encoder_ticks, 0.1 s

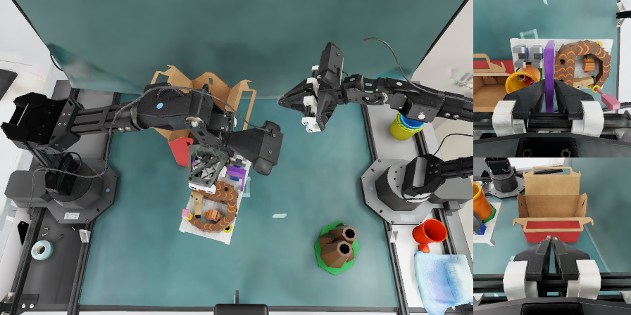R joints -22 -30 37 16 22 -20, 122 -106 296, 22 86 -47, 97 -24 1, 0. L joints -7 14 -36 -1 106 7, -57 40 323, -2 -9 -100, -97 26 0, 11. Camera -304 -1 906, 42 1 -91, 0 -100 -1
1803,1709,2467,2233,2297,1816,0,1965,2213,1633,2041,3259,2130,11

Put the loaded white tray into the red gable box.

1803,1709,2467,2233,2297,1816,0,2002,2163,1615,2035,3300,2166,0
